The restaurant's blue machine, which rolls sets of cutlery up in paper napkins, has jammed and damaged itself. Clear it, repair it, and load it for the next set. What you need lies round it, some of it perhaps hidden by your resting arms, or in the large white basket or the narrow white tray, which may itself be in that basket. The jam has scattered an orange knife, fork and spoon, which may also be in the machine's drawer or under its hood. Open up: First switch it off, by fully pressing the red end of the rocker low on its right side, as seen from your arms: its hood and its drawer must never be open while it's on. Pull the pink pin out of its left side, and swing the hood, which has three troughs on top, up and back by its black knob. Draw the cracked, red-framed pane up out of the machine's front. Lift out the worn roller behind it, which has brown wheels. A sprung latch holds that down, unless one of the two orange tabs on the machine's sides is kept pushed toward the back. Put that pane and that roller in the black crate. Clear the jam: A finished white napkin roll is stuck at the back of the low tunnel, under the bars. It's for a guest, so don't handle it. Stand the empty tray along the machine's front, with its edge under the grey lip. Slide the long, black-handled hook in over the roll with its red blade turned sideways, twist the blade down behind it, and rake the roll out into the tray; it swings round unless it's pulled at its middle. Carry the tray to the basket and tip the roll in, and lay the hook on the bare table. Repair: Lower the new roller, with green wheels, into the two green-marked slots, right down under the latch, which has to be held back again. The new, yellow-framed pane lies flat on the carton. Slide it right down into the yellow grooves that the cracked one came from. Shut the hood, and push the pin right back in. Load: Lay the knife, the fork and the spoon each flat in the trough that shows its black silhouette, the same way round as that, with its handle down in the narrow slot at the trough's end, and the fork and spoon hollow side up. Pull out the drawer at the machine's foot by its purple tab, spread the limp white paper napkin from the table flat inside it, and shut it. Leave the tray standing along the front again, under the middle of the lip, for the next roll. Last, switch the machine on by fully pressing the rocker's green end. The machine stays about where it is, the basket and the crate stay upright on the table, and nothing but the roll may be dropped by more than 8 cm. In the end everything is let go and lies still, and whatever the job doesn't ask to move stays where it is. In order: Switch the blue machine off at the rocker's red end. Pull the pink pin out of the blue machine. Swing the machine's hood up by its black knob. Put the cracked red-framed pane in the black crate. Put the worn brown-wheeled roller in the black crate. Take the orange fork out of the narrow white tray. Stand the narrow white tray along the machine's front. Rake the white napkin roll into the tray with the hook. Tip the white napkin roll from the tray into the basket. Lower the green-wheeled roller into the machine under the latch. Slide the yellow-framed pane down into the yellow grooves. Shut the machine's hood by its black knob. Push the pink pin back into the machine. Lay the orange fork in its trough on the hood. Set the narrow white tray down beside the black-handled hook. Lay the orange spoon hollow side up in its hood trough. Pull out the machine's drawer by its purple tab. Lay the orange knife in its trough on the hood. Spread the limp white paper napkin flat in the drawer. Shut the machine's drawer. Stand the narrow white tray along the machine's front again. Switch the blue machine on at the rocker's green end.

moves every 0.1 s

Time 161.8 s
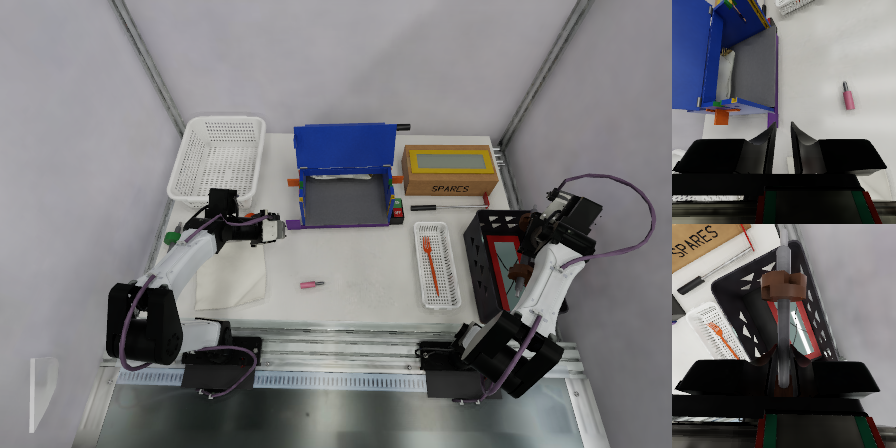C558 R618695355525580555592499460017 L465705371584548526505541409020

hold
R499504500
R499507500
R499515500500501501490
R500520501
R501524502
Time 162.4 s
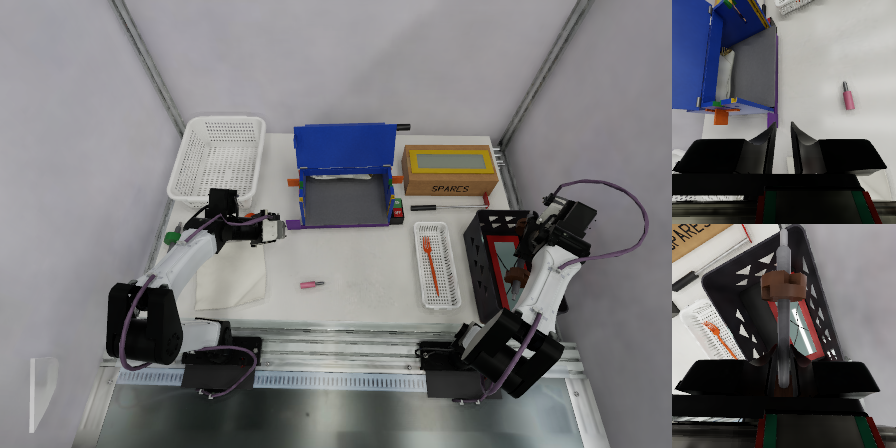C558 R617701354524581553591500459017 L465705371584548526505541409020

R502523503
R503522504503500498490
R503520505503500498490
R503520505503500497490
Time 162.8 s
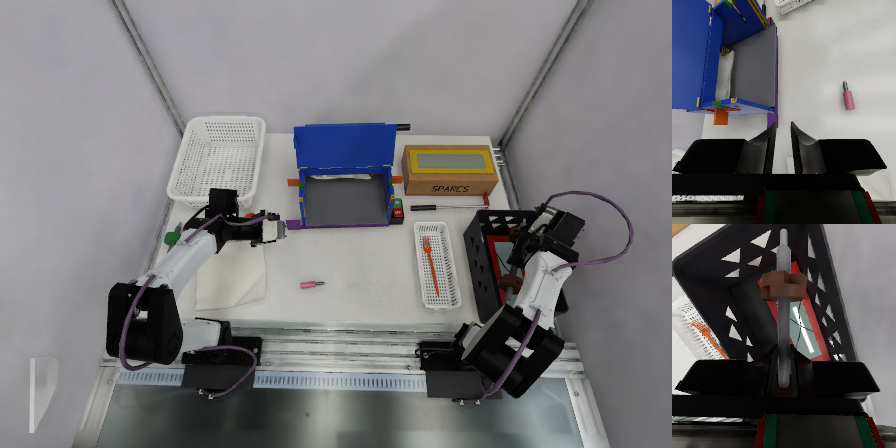C558 R617710353523582552591500459017 L465705371584548526505541409020

R504519506503500497490
R504520506503500498490
R503521506503499498490
R503521506503499498490
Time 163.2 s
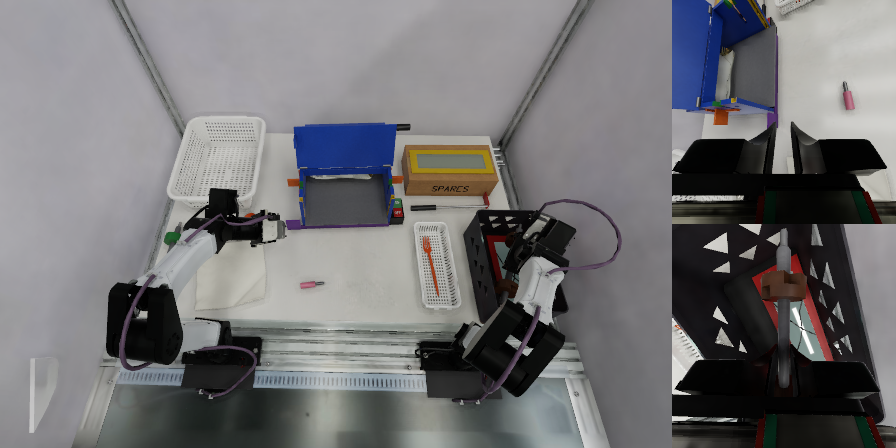C558 R617718353524582553591500459017 L465705371584548526505541409020

R503521506503499498490
R503513506503499498490
R503510507503499498490
R503508507503499498490
